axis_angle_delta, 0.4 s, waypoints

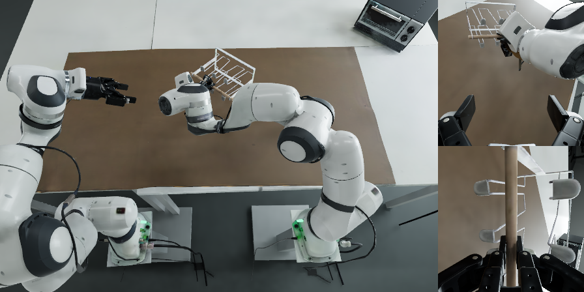R 582 35 131, 68 -45 -58, 46 -35 82, 14. L 410 316 315, 27 -74 -61, -82 -51 26, 87. Camera -149 -3 1074, 41 1 -91, -1 -100 -1

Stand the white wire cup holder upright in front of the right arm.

right position: -0.7 -4.3 3.4; rotation: 0.23 0.86 0.46 8.8; gripper: 0.0
left position: -0.5 -6.4 -1.1; rotation: -0.54 -0.80 0.26 1.8; gripper: 8.7
